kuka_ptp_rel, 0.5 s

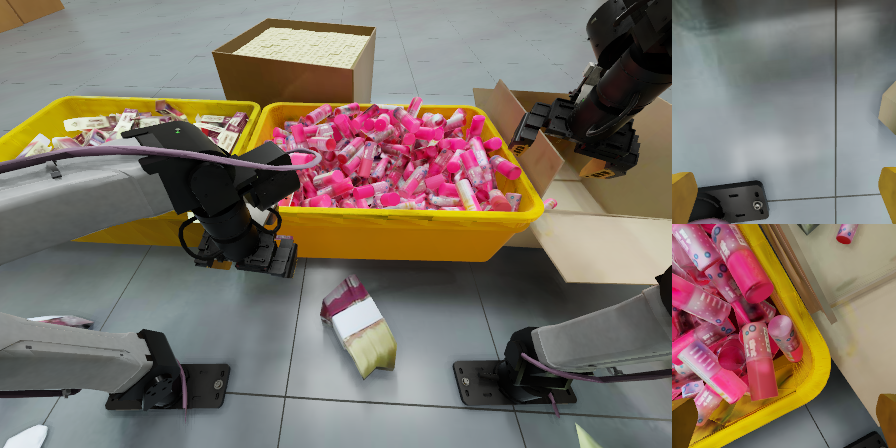R joints -5 84 103 -90 8 25, 279 -356 290, 32 -16 -94, -51 -86 -3, 94. L joints -49 76 68 -79 -5 -41, 154 151 162, 11 1 -99, -14 -99 -2, 93. Camera -87 13 566, 64 -1 -77, -1 -100 0

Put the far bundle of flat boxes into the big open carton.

R: PTP_REL {A1 16.05, A2 -9.13, A3 -11.32, A4 0.78, A5 2.33, A6 6.11}
R: GRIP(94.4)
L: PTP_REL {A1 0.17, A2 -0.10, A3 -0.30, A4 0.25, A5 0.00, A6 0.45}
L: GRIP(94.2)
